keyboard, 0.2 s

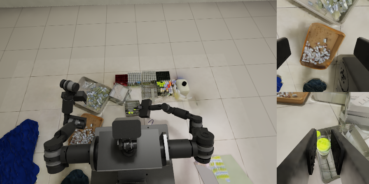R -26 1338 509, -79 60 14, 18 0 98, 17. L -465 1157 497, 1 100 0, 100 -1 5, 86. Camera 1480, 0 89 46, 100 0 0

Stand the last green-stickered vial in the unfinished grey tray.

R> a5 f9 s3 k1 l2 x5
